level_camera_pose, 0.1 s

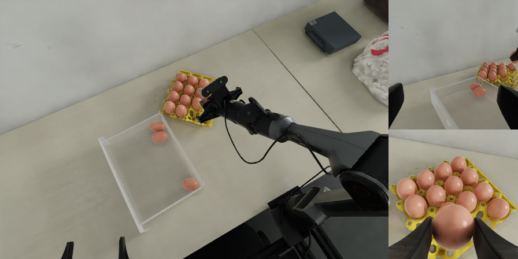R 39 603 358, -44 64 63, 79 -5 61, 42. L -216 508 -57, -8 2 100, 99 11 8, 99. Camera 755, -1 92 39, 100 1 0
R510651339456564563579495561042 L446627236492502600599511508099

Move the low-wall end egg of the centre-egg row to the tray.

R518652348471562573593502536036 L446627236492501600599511508099
